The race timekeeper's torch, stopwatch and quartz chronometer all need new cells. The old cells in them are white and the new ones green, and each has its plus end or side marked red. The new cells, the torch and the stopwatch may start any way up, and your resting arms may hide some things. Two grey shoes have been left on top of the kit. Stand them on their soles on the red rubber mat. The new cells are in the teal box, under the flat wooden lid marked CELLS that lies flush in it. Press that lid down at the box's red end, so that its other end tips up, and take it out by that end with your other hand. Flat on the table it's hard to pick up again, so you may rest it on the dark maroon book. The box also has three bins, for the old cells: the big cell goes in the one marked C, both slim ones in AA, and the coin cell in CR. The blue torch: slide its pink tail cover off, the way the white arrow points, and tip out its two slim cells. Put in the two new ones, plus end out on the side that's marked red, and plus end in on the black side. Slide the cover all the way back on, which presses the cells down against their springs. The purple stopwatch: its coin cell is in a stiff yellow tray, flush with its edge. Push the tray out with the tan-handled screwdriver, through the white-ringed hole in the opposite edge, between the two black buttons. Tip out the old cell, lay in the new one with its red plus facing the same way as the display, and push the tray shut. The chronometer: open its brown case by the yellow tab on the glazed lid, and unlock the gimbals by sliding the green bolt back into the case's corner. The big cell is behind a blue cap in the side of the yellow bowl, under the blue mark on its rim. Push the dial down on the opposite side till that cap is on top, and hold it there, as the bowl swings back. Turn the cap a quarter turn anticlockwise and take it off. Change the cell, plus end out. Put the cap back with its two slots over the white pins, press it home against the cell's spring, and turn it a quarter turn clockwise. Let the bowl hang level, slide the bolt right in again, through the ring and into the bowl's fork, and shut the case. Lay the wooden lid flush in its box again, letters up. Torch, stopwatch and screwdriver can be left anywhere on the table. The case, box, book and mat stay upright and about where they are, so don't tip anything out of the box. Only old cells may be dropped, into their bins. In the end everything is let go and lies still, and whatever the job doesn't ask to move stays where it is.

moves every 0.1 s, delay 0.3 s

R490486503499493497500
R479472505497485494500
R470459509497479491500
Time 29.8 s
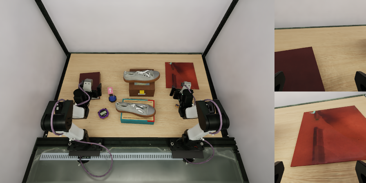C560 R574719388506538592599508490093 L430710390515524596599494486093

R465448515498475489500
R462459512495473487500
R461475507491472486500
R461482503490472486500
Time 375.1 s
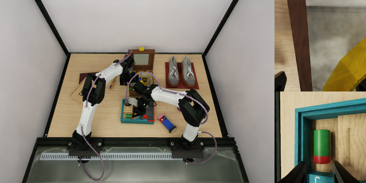C560 R495722338454585476502528596035 L494732402528596508596471503089

R498506499
R499505499
R500505498
R500505498
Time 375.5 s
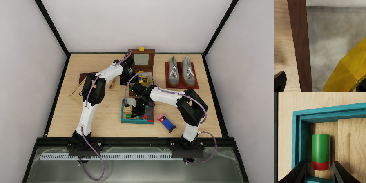C560 R493723338453585477501527596035 L494732402528596508596471503089

R501505498
R502505498
R502504498
R501502499
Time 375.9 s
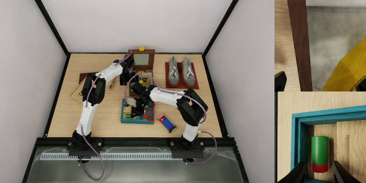C560 R493724338453585477502527596035 L494732402528596508596471503089

hold
hold
hold
R499502499
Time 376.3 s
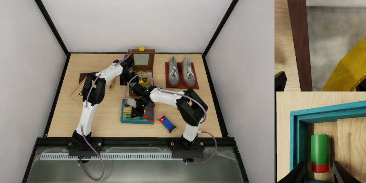C560 R493724337453585477503527596035 L494732402528596508596471503089

R498505498
R498505498
R497506498500499500500
R496506499
R496505500
R498503500
hold
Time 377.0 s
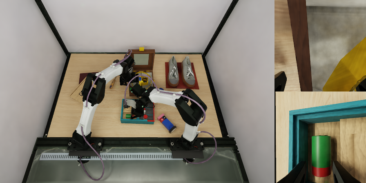C560 R492726336454585477503528596035 L494732402528596508596471503089

hold
hold
hold
hold
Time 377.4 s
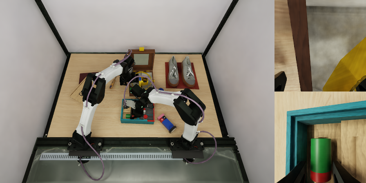C560 R492727336454585476502528596035 L494732402528596508596471503089

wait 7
R500499500500500500465
R500499501500500500466
R500499500500500500475
R500499500500500500475
R500499500500500500475
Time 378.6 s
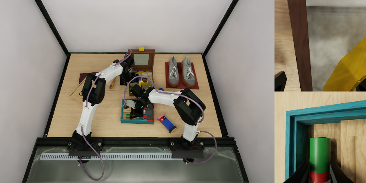C560 R492728336454586477502527596025 L494732402528596508596471503089

R500474501499501500490
R501450502498503500490
R503432509493509499490
R502420516490515500490
R506428520486520500490
R512442516481523498490
R514455511478523497490
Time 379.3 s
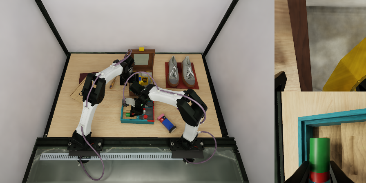C560 R491714339454586477508530595025 L494732402528596508596471503089

R511460510478523497490
R507464512478523498490
R506470513478524498490
R506476514477524498490
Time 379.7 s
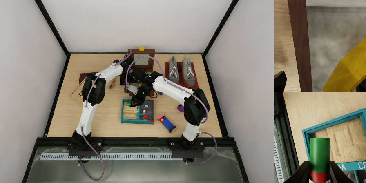C560 R494700347450584477530541586025 L494732402528596508596471503089

R506479515477524498490
R505479516477524499490
R504479517478524499490
R504480517478524499490
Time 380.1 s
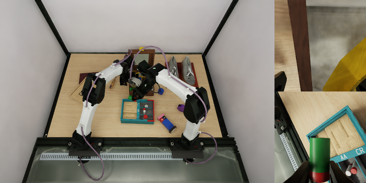C560 R497693353448582476551553568025 L494732402528596508596471503089

R504481517478524499490
R504483518479524499490
R505484518479525500490
R505485518479525500490
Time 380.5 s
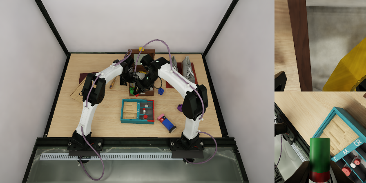C560 R499689360444579476566560545025 L494732402528596508596471503089

R504486519479525500490
R503487520479525500490
R503488520479524500490
R504490520479524500490
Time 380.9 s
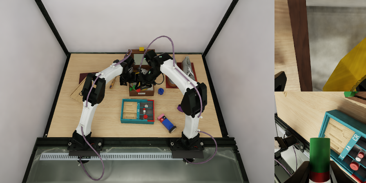C560 R502687367441577477576563517025 L494732402528596508596471503089

R504491520479525500490
R504492520479525500490
R504493520480525500490
R504494522480525501490
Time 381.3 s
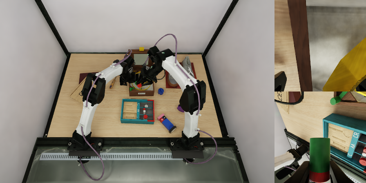C560 R504686374438575479578561488025 L494732402528596508596471503089

R504496522480525501490
R504498523480525501490
R504499524481525501490
R503501525482525501490
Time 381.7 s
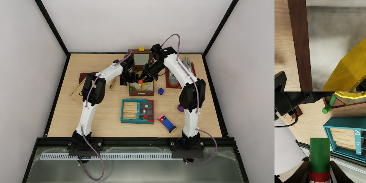C560 R507687380436574482574554459025 L494732402528596508596471503089

R503502527483525501490
R503504528483525501490
R503507529484525500490
R503513529484525500490
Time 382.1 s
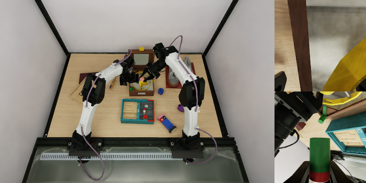C560 R510690386434574484562541434025 L494732402528596508596471503089

R503516527486523500490
R503515523489519501490
R503517519491516500490
R503519515491513500490
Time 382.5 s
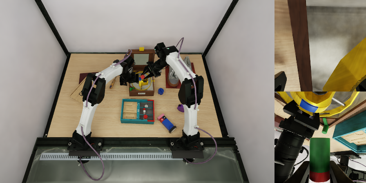C560 R512694393433573488546528416025 L494732402528596508596471503089

R503519513492510500490
R503518512494508500490
R504517510495507500490
R503515508495507500490
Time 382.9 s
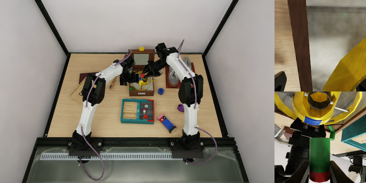C560 R512698397432573492534522409025 L494732402528596508596471503089

R503514508496506499490
R503514509496506499490
R503513508496505499490
R503512506497504500490
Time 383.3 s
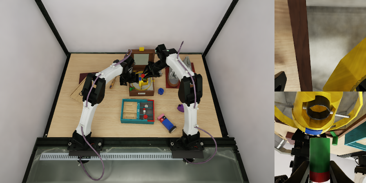C560 R513701399432572493529518406025 L494732402528596508596471503089

R503510505497503500490
R503508504
R503505504
R503505504
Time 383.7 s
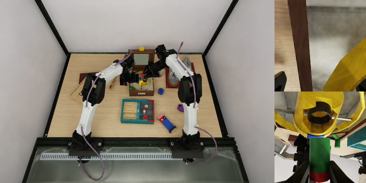C560 R513703400432573493526515405025 L494732402528596508596471503089

R502504503
R501502502
hold
hold
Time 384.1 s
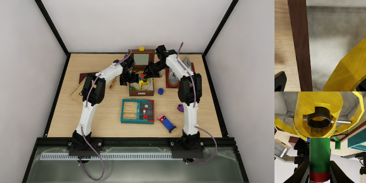C560 R514704400432573493525514404025 L494732402528596508596471503089

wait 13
R500500500501499500490
R501501500502499500490
R502503500
R503504500503499500490
R503505500504499500490
R504506499504499500490
R505505498504499500490
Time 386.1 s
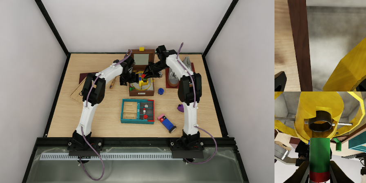C560 R514705401432573494524515404025 L494732402528596508596471503089

R504501498504499500490
R504497499504499500490
R504495499504499500490
R504495498504499500490
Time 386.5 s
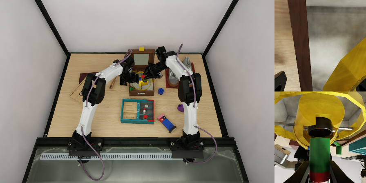C560 R514708401432573494525515404025 L494732402528596508596471503089

R504495498503499500490
R504494498503500500490
R503492499503500500490
R502493499
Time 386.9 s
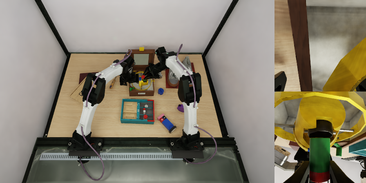C560 R514708401432573494525516404025 L494732402528596508596471503089

R501497500
hold
R501505500
R500505500
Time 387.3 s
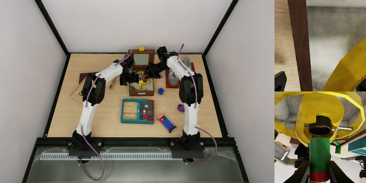C560 R515705401431572496525519405025 L494732402528596508596471503089

R500504501
R500503501
R500503501
R500503500
R500503500
R500503500
R500503500
R500502500
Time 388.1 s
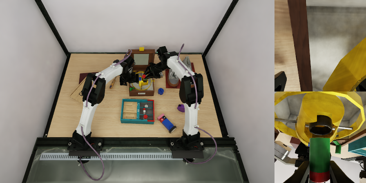C560 R515706401431573497525519405025 L494732402528596508596471503089

R500502500
R500502500
R500502500
R500502500
R500505501
R500507501
R500509501
R500510502
R500509501
R500508501
R500507500
R500506500
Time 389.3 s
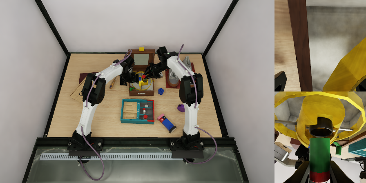C560 R515707401431573497525519405025 L494732402528596508596471503089

R500506500
R500506500
R500505499
R500504499
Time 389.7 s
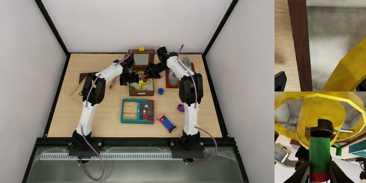C560 R515707401431573497525519405025 L494732402528596508596471503089

hold
hold
hold
hold
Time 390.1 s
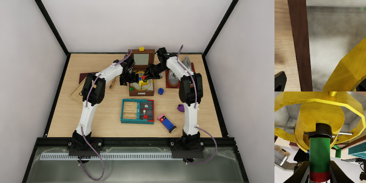C560 R515709401432573496525519405025 L494732402528596508596471503089

hold
R499501500500499502490
R498501500500499504490
R499502500498498508490
R500501500497497513490
R501500501497496516490
R501500501497496518490
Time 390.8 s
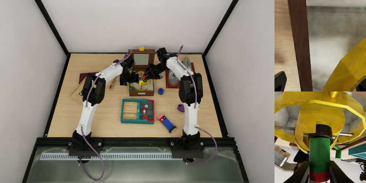C560 R515709401431572496525519405025 L494732402528596508596472503089

R501500501498495518490
R501500501498495518490
R501501501499495515490
R500503501500496512490
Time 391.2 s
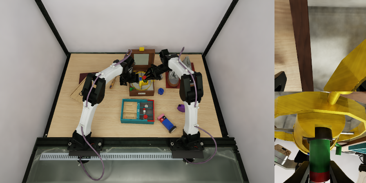C560 R516710402422561492524517404025 L494732402528596508596471503089

R499501500501497507490
R498500500501498505490
R498499499501498503490
R498499499501498503490
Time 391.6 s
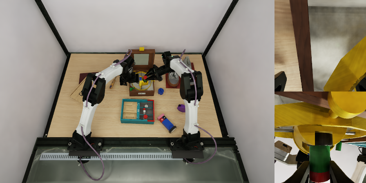C560 R517711402415552489524518405025 L494732402528596508596471503089

R498499499501498503490
R498499499501498503490
R498498499
R498498499
